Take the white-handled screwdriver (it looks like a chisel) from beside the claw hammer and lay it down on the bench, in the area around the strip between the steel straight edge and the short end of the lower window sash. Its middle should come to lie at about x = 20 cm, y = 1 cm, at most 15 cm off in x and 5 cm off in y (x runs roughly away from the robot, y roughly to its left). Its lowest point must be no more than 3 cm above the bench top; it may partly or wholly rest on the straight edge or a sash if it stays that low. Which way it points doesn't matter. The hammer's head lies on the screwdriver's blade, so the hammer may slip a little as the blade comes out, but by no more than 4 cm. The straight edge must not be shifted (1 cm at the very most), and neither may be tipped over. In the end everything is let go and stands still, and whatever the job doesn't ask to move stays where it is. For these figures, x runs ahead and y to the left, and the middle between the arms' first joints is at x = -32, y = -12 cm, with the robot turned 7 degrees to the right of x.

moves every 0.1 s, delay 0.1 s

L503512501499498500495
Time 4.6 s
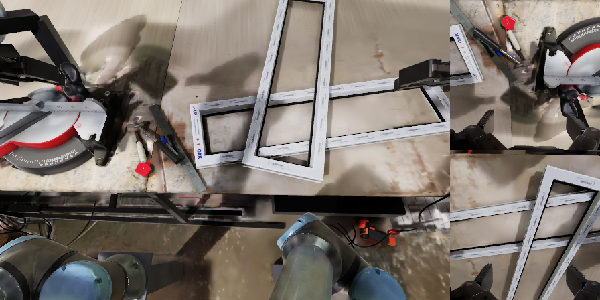C564 R591590326501589546400500502087 L409588331502587549400500504088

L505523502497496499495
L509541503495493499487
L510550504494492499492
L513564505493490499481
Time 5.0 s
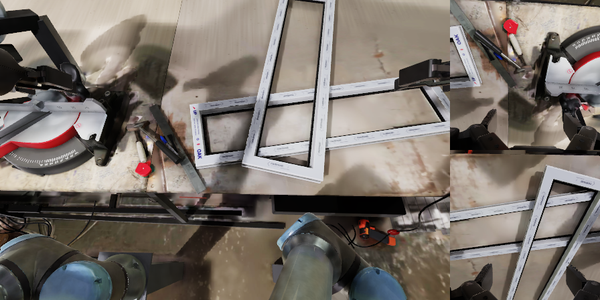C564 R591590326501589546400500502087 L411598332500589545400501498078

L513570506492489499488
L513575506491488499478
L513575507491488499489
L511575507491488498479
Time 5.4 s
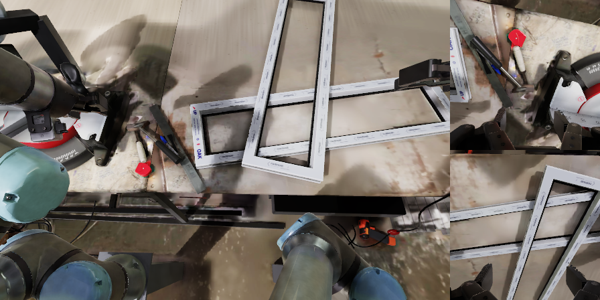C564 R591590326501589546400500502087 L416623334496593535401502484057

L510575507491488498489
L509575507491488498487
L508575507491488498500
L505568507492489498500
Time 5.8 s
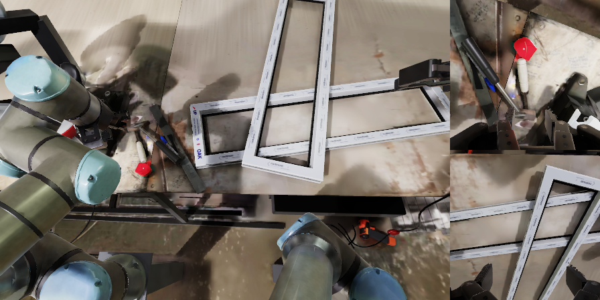C564 R591590326501589546400500502087 L419650336493597524405501469040

L502561506493491498500
L500545506496495499500
L500536504
L500519502
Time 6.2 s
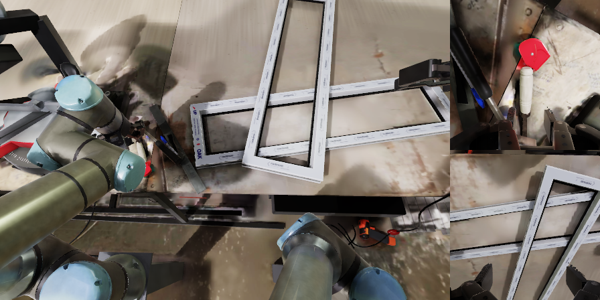C564 R591590326501589546400500502087 L420670339493598516408500460038

L500509500
hold
hold
L502512500
L503523501500501500500
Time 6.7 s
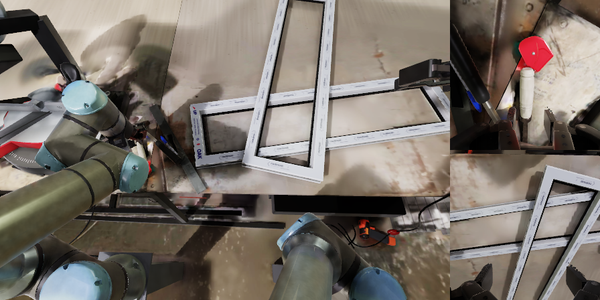C564 R591590326501589546400500502087 L420674339493598516408500460038

L502530502
L501528503
L500522503
L499516502
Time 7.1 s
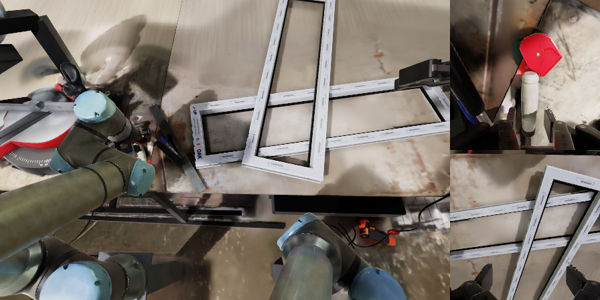C564 R591590326501589546400500502087 L420683340493598516408500461038

L499509501
L499506501
L500503501500500500462
L500502501500500500462
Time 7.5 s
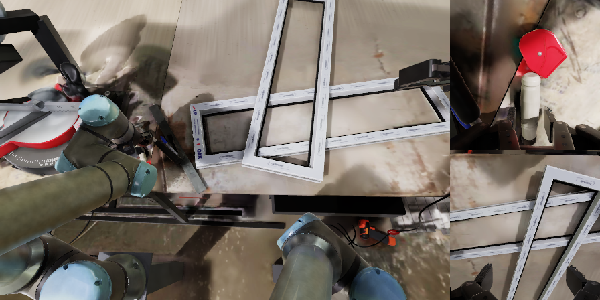C564 R591590326501589546400500502087 L420687340493598516408500461037

L501501500500500500464
L500501500500500500478
L500500500500500500478
L500500500500500500478
L500495500495500498490
L500489501490500496490
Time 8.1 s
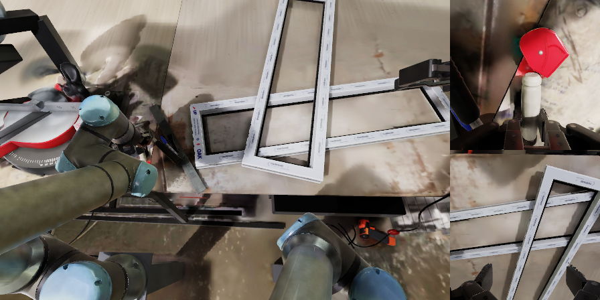C564 R591590326501589546400500502087 L420687340493599516408500461023

L501484499487500495490
L502484497488500495490
L506487488490500496490
L509489481492500496490
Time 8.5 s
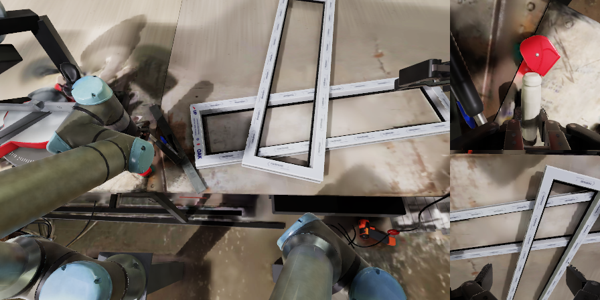C564 R591590326501589546400500502087 L420682339499600501408499461023

L513494471496500498490
L515497467
L515489478503501501490
L513477493507501502490
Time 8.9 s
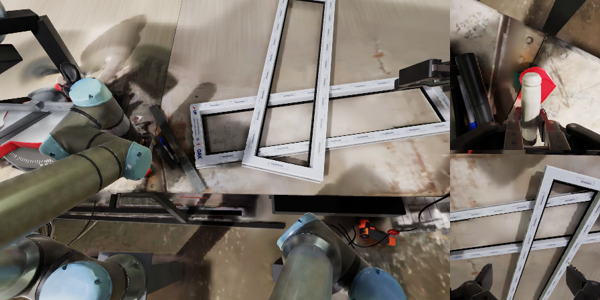C564 R591590326501589546400500502087 L425680330501600496408500461023

L516473516511502504490
L522476527512502505490
L531485546515504506490
L535490556518504507490
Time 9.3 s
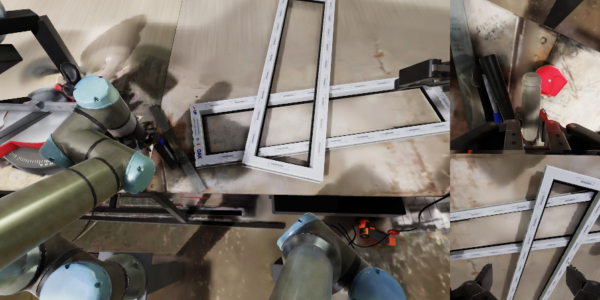C564 R591590326501589546400500502087 L432672335497600508407500463023

L538500563514503506490
L537504562508501503490
L533510554
L528513546
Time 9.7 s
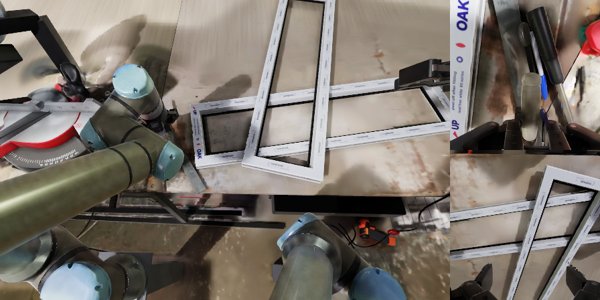C564 R591590326501589546400500502087 L445672356492597523406500466023

L520513533
L515513526
L507507513
L503503507
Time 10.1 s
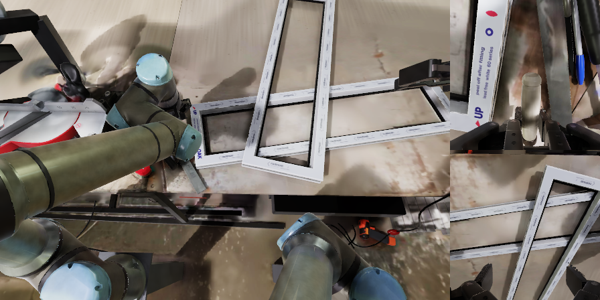C564 R591590326501589546400500502087 L452676367492597523406500467023

hold
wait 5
L501509500500501500490
L501519500500502500490
L501527499
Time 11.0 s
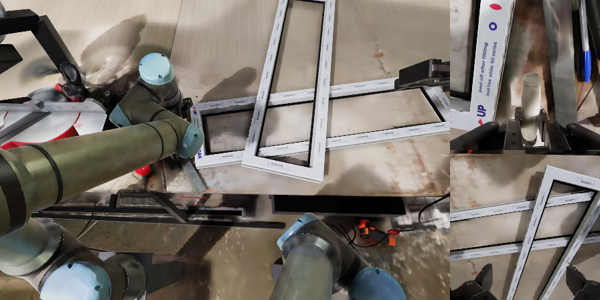C564 R591590326501589546400500502087 L453678369492597524406500467023

L501527499
L501520498
L501515498
L501508498
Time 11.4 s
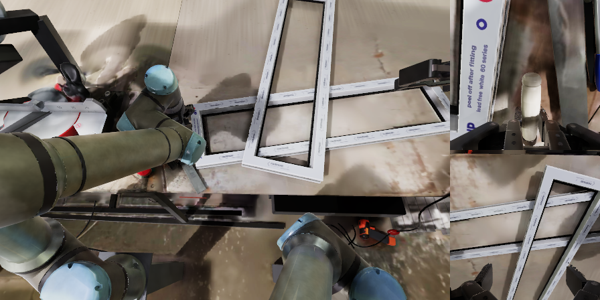C564 R591590326501589546400500502087 L453686369492597524405500468023

L501505499
L501502499
hold
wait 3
L500501499500500500514
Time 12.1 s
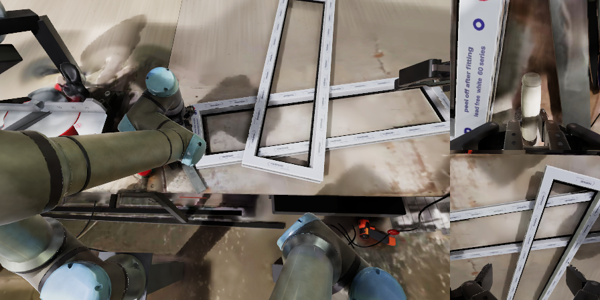C564 R591590326501589546400500502087 L453688369492597524405500468023

L500500499500500500511
L500499499500500500511
hold
L500488500
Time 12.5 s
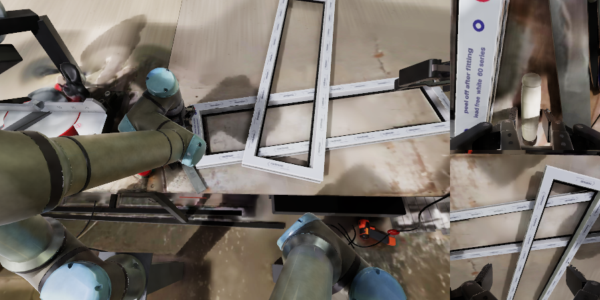C564 R591590326501589546400500502087 L453688368492597524405500468034

L500478500
L501461498
L502454495
L504446492
